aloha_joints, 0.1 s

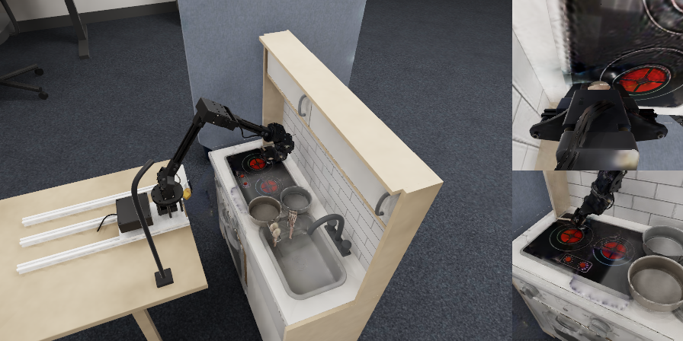R joints 3 34 2 42 63 62, 373 115 23, -6 57 -82, -99 -13 -1, 41. Camera 11 -735 864, 24 67 -71, 94 -34 0
[0.053, 0.600, 0.036, 0.731, 1.093, 1.090, 0.73]

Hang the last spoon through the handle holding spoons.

[0.056, 0.613, 0.041, 0.730, 1.078, 1.096, 0.75]
